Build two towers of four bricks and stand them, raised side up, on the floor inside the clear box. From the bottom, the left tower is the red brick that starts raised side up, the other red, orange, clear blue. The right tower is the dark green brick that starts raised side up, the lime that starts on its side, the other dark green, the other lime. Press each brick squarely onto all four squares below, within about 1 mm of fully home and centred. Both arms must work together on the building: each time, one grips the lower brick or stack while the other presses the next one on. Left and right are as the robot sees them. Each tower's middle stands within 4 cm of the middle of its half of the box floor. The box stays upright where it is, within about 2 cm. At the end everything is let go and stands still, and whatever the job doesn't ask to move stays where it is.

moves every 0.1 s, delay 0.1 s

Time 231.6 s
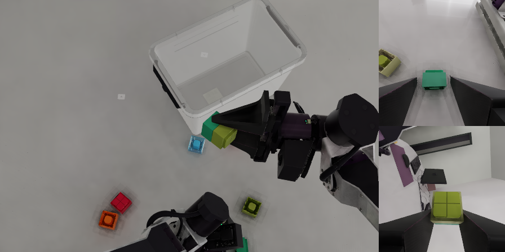C567 R509654313400493507508402518031 L527732279565576502505498400050

L504505500501500501494
L502502500501500500460
L501501500500500500460
L501501500500499500469
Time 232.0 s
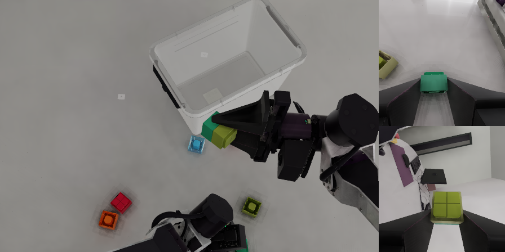C567 R509654313400493507508402518031 L529734279564577502505499400031

L500501500500499500470
L500501500500500500470
L500500500500500500470
L497480501502501499490
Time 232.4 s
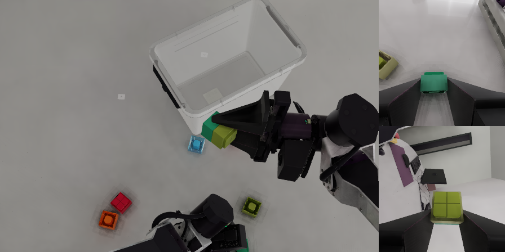C567 R509654313400493507508402518031 L529734279564577502505499400031

L494460501503502499490
L494445504510506495490
L496441508515509491490
L492445509516510490490
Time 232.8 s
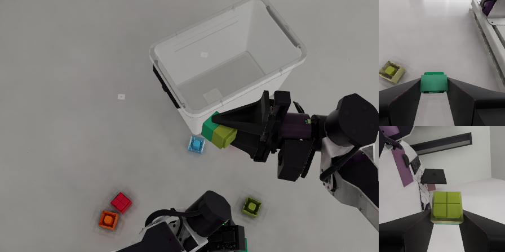C567 R509654313400493507508402518031 L527722279566575504498506400031

L490449509516510490490
L489450509516510491490
L487452509516510492490
L487451509516509491490
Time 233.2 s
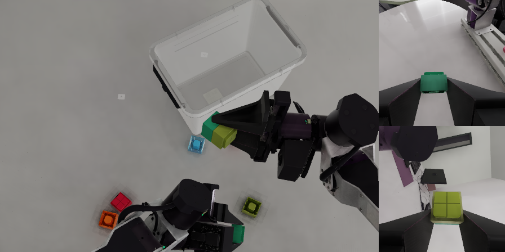C567 R509654313400493507508402518031 L524704282574567508484529406031

L488450510516509490490
L488450510517510491490
L488451511517510491490
L488450511516509491490
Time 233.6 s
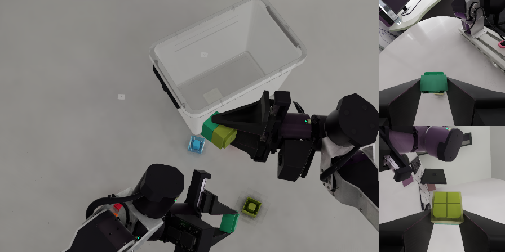C567 R509654313400493507508402518031 L520687284582557510475551418031

L487451511516509491490
L487451511516509491490
L487452511516509491490
L488452511516509492490
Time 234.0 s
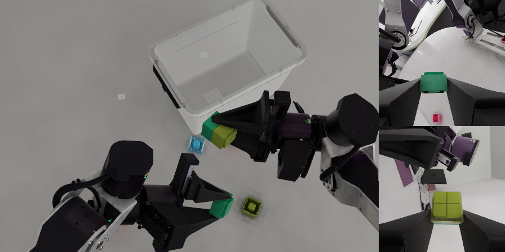C567 R509654313400493507508402518031 L516672287588547508470568433031

L490452512516509492490
L500458515514508493490
L510466518512506494490
L509485513505503497490
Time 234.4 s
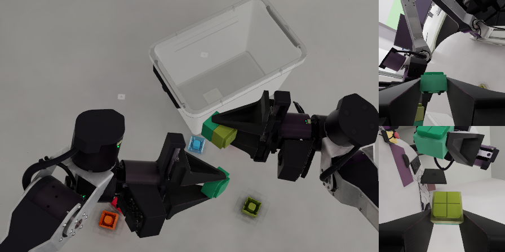C567 R509654313400493507508402518031 L514652291594535504471585456031

L504497507
L500501502
L500501501
hold
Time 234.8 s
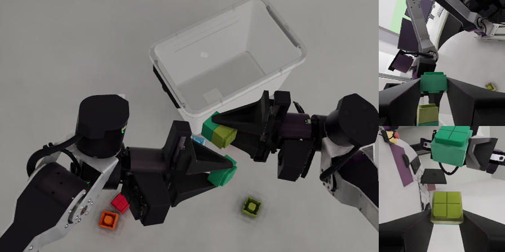C567 R509654313400493507508402518031 L515649293594533504471586459031

hold
L505503510
L511505518
L513507522
L513507521
L510507516
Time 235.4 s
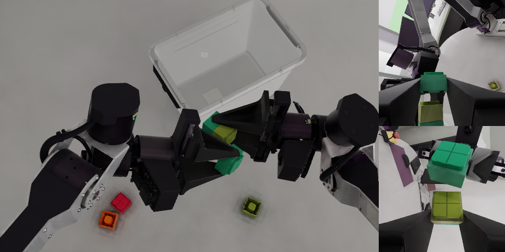C567 R509654313400493507508402518031 L519651299594533504471586458031

L508507511
L502511503
L498512498
L497510496
